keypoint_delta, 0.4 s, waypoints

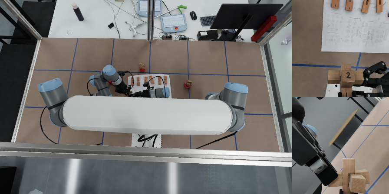R -139 1397 454, -97 25 -3, 18 77 61, 18. L -163 1353 462, 31 92 -23, 95 -29 13, 18. Camera 1635, -1 95 30, 100 1 0

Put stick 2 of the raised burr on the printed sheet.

R502502497503510515496482493 L501499499481507500516496505
